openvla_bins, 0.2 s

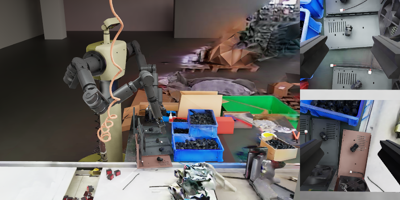R 69 172 1624, 29 88 39, 22 33 -92, 76. L 40 122 1905, 3 99 -13, -100 2 -9, 60. Camera 917, 0 -94 -34

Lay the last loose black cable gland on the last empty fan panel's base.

128 128 128 128 128 128 254 126 103 139 138 114 122 244
